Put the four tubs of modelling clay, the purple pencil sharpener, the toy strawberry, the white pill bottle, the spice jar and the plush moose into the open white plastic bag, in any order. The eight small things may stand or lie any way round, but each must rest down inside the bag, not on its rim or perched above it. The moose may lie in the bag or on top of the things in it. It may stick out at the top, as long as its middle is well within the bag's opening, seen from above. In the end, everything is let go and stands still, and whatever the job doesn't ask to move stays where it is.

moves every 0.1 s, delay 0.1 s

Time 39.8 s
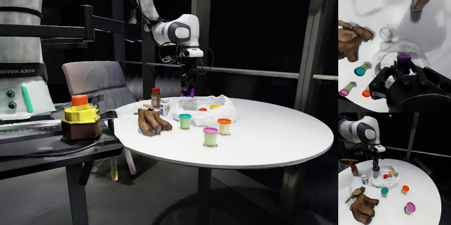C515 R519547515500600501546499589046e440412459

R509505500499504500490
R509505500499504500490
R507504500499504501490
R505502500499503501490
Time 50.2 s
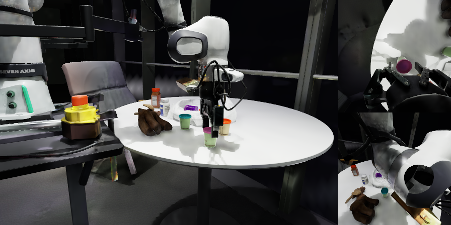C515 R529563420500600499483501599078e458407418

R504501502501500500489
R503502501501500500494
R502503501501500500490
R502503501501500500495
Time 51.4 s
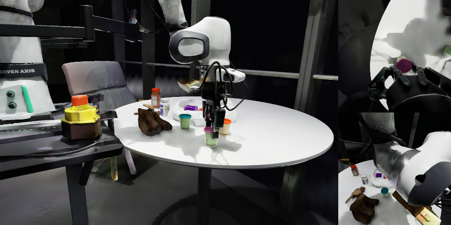C515 R531562420501600500483500599051e458407418

R501446542500491502490
R501443553500489502490
R501444559499487502490
R501446561499487502490
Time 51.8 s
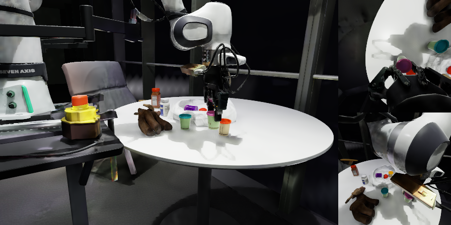C515 R535548435502600502473499596051e452401422

R501456555498489502490
R501465548498491502490
R501474540497493502490
R501482538497494502490
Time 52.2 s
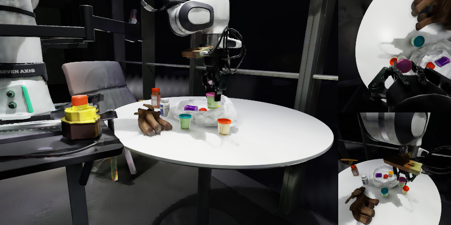C515 R536537453502600502461499592050e448398426

R502487540497494502490
R504491543498494502490
R506495545498494502490
R507498546497494502490
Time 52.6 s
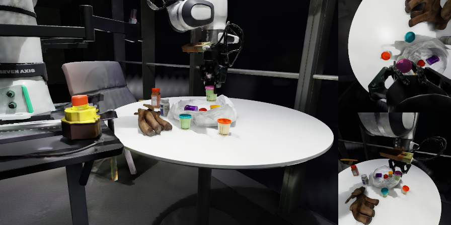C515 R537534464501600503454498589050e448398430

R508500546497494502490
R507500533497496501490
R507500534497496501490
R507500535497495501490
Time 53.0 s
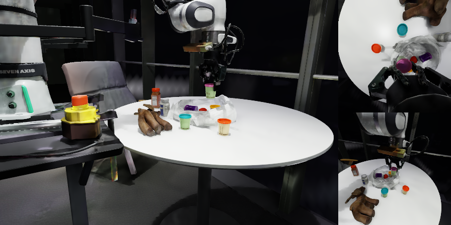C515 R539534479501600503447498585050e450403435

R508499541497494502490
R506498533497496501490
R507499535497495501490
R507499536497495501490
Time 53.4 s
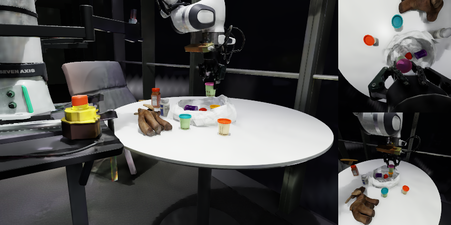C515 R541534489501600503442498582050e451406438

R508499541496494501490
R507499533496496501490
R507501535497495501490
R508504537497495501490
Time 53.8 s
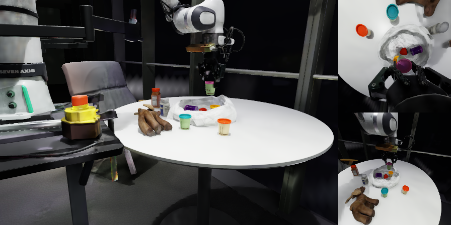C515 R542534500501600503437498578050e453412443

R509505538497494501490
R508504531497495501490
R507507528497495500490
R506508523497496500490
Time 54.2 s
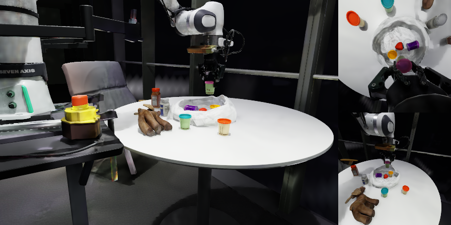C515 R544536510500600503433498574050e455418447

R505508520496496500490
R504507517496496501490
R503505515497496501490
R503503512497497501490
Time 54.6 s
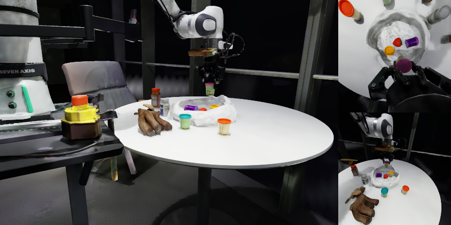C515 R546539517500600503431498572050e456425450

R502502510497497500490
R501502509497497500490
R500502509497497500490
R499502509497497501490
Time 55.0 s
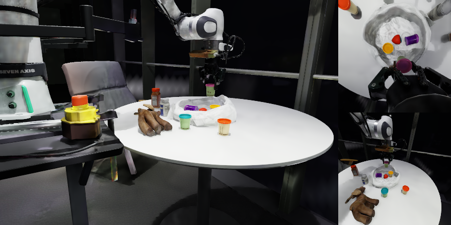C515 R547541520500600503429498571050e457429451

R499500506497498501490
R499499503497498501490
R498498501497499500490
R497497500496499500490
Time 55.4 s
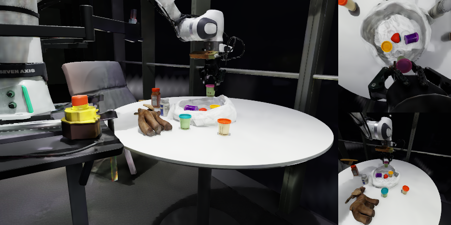C515 R547541521500600503429498570050e458431452

R497497500496499500490
R497497500496499500490
R497497500
R499498499
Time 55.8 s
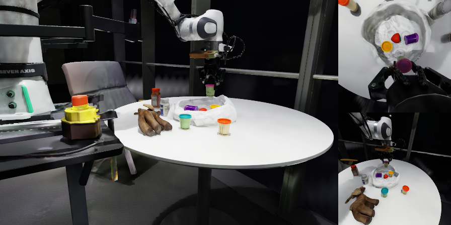C515 R547541522500600501428499569050e457431453

R500499498
R501500497
R501501497
hold
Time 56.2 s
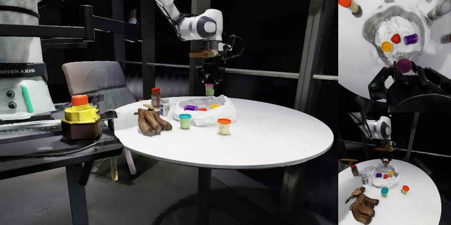C515 R546540522500600500428500569050e457431453

hold
hold
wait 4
R501514498501503500490
R502529497501507500490
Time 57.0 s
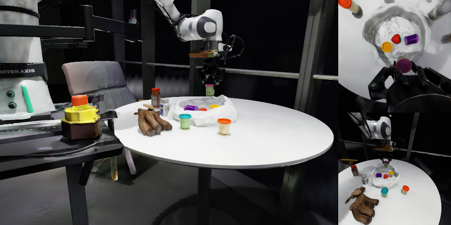C515 R546541521500600499428501570050e457432453

R502531497501507500490
R503540500502505500490
R504544503502503500490
R505535505503502499490
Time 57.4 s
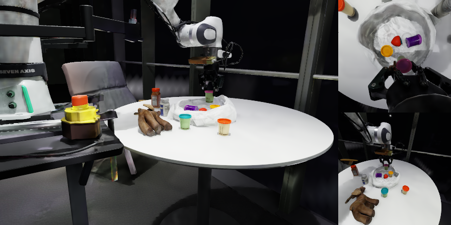C515 R545551519499600498432501573050e458437454

R506533506503501499490
R506531507503501499490
R506522507
R506514507503501499490
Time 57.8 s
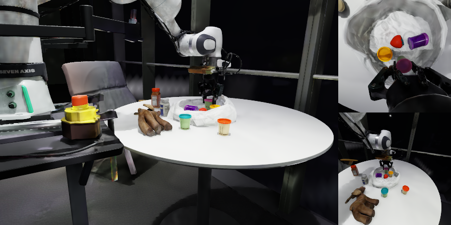C515 R545561519498600498433501574050e459443455

R506507507503500499490
R505503506503500499490
R504502506
R503502505
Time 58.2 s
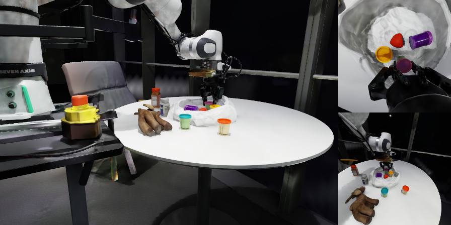C515 R546562519499600498433501574050e460446455

R502502504502500499514
R501502503502500499510
R500487503502500500510
R500473502
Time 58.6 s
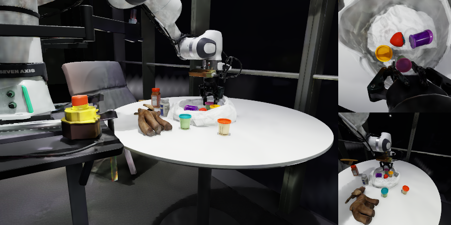C515 R547562520500600499433501574058e459446455

R499461496
R497452490501501501500
R492454474
R488459459500502503500
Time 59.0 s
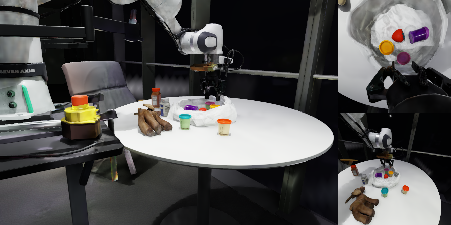C515 R550552520503600501433502574060e459439453

R485471447500502504524
R484481441500502504524
R483488442501501503522
R482493443501501503512
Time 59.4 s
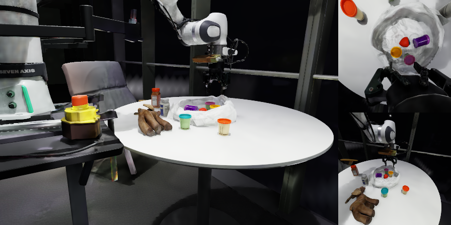C515 R551545508502600499435502576077e459429449

R482494445502501503500
R482494446502500502500
R483494461
R483493461502499502500
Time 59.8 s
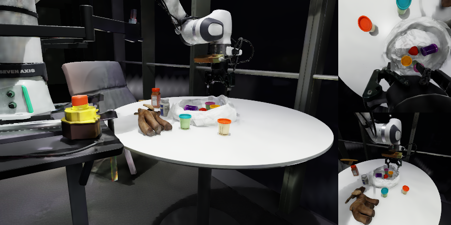C515 R551545493501600498437502578085e459422443

R483493461502500502500
R485494455
R486494465
R487494462
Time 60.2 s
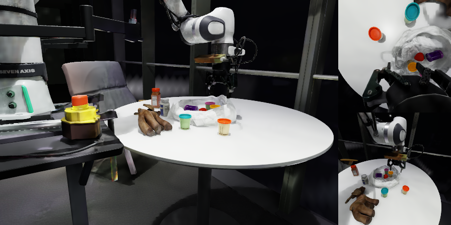C515 R550545479501600498438502579085e459416438

R487494461503500501500
R487494456
R487497452503500501500
R487500451503500501500
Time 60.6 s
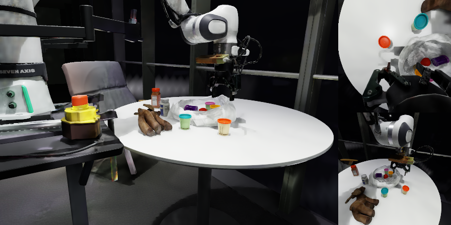C515 R550546469500600498439502580085e459413434

R487502455
R487501470502500501500
R487503477
R488503483
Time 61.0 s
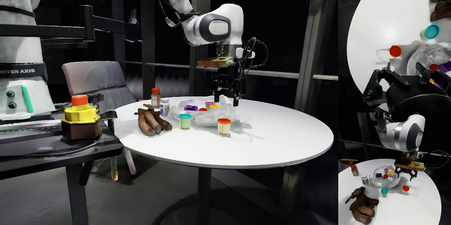C515 R550548455500600498441501581085e459412428

R489504485
R490504485503499500500
R491503486503499500500
R491503489
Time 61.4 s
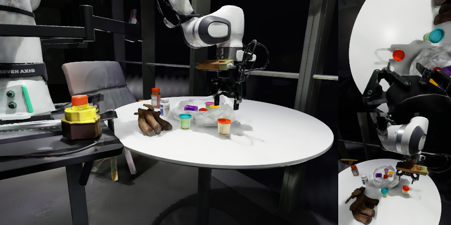C515 R549550451500600498441502581085e460411427

R492502491
R492502493
R493502493
R493502493
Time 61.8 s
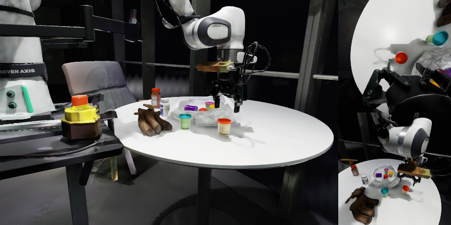C515 R548551447500600498442501581085e460411425

R493502495
R494501498
R494500500
R494500501
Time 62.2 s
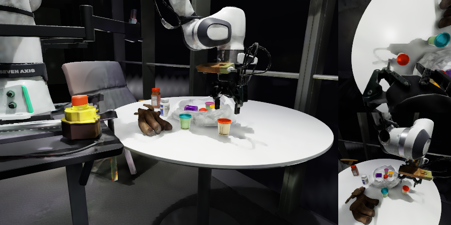C515 R548552446500600498442501581085e460411425

R494499501
R494499501
R494499501
R495498501
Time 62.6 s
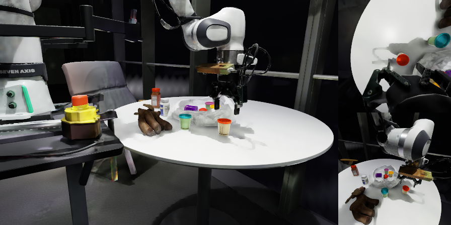C515 R548552446500600499441501581085e460411425

R496497502
R497496502
R499496502
R499497501
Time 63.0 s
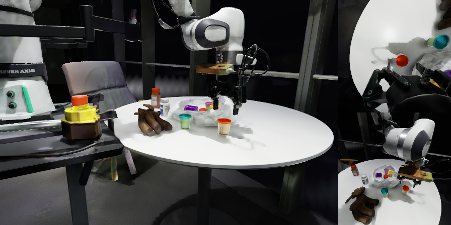C515 R547552446500600500440500580085e460411424

hold
hold
hold
hold
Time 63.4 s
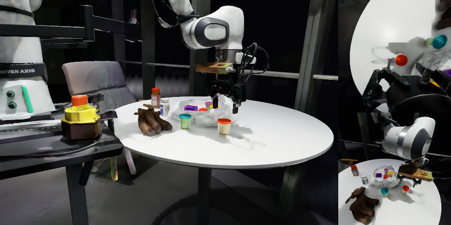C515 R546551446500600500440499580085e460411424

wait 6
R502515501
R504528501
R504535501
R507539502
R509530502500501499494
R510520503500501498494
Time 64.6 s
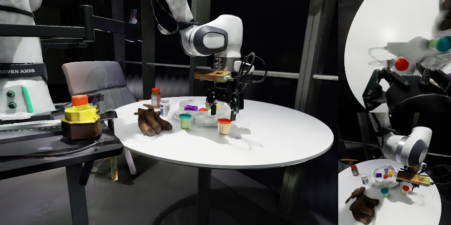C515 R545559445498600500440499580084e462414425

R510511503500501498490
R509506502500501498494
R508504502500501499489
R508505502500501499494
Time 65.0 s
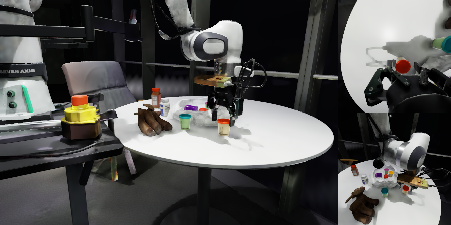C515 R546562446499600500440499580071e463417425

R507506502500501499490
R507507502500501499495
R506507502500501499460
R505506501500501499460
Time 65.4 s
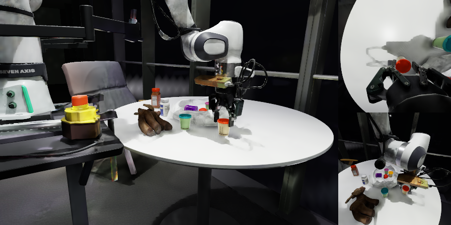C515 R546562446499600500440499580061e463417425

R505505501500501499460
R505504501500501499460
R504489501500501499460
R504474501500501499460
